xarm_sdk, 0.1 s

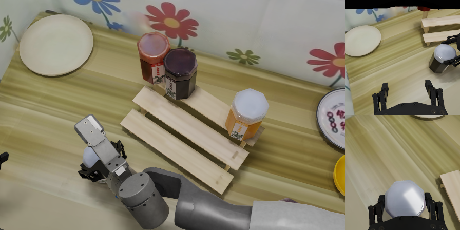R 323 253 109, 37 60 -71, 84 -54 -2, 72. L 259 439 212, 76 -32 -57, -39 -92 0, 72. Camera 129 23 906, 39 11 -91, 28 -96 0
right.set_servo_cartesian([322.9, 252.5, 109.2, -178.6, -44.8, 56.1])
right.set_gripper_position(850)
left.set_servo_cartesian([259.1, 439.4, 211.6, 179.9, -55.2, -22.6])
left.set_gripper_position(850)

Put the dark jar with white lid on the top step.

right.set_servo_cartesian([322.9, 252.4, 102.2, -179.2, -44.8, 56.4])
